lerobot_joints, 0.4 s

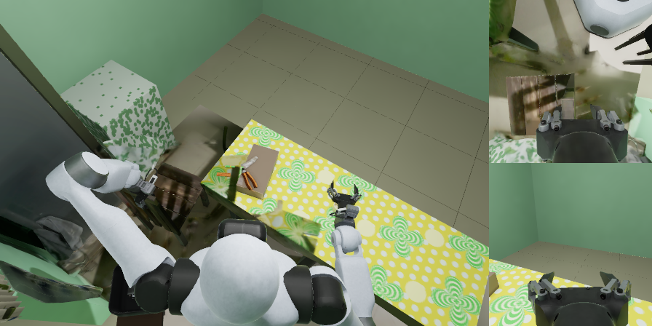R joints -88 58 44 121 40 -22 14, 493 -418 876, 94 -20 -28, -20 -98 3, 90. L joints 115 48 -24 -90 -28 -15 25, 410 459 733, 2 -1 -100, -93 38 -2, 52. Camera -102 -11 1965, 52 3 -85, 5 -100 0
{"right_j1.pos": -87.8, "right_j2.pos": 57.5, "right_j3.pos": 44.3, "right_j4.pos": 121.3, "right_j5.pos": 39.7, "right_j6.pos": -22.4, "right_j7.pos": 14.3, "right_grip.pos": 100, "left_j1.pos": 115.0, "left_j2.pos": 48.1, "left_j3.pos": -24.0, "left_j4.pos": -90.4, "left_j5.pos": -28.5, "left_j6.pos": -14.5, "left_j7.pos": 24.9, "left_grip.pos": 58}

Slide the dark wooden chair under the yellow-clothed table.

{"right_j1.pos": -87.8, "right_j2.pos": 57.5, "right_j3.pos": 44.3, "right_j4.pos": 121.3, "right_j5.pos": 39.7, "right_j6.pos": -22.4, "right_j7.pos": 14.3, "right_grip.pos": 100, "left_j1.pos": 110.4, "left_j2.pos": 45.4, "left_j3.pos": -16.7, "left_j4.pos": -94.6, "left_j5.pos": -15.7, "left_j6.pos": -18.5, "left_j7.pos": 19.1, "left_grip.pos": 57}
